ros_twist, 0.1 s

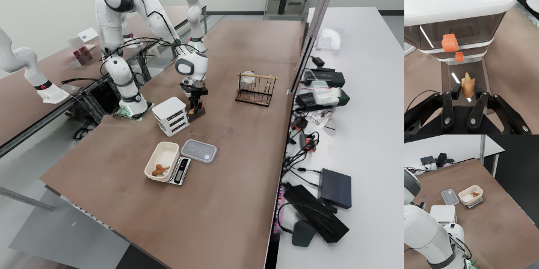R 412 100 21, -17 -24 -96, -81 58 0, 36. Camera 880 -602 744, -34 56 -76, 91 41 -10

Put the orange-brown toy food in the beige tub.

twist: {linear: {x: 0.003, y: 0.005, z: 0.129}, angular: {x: 0.00, y: 0.00, z: 0.00}}
gripper: {position: 0.000}
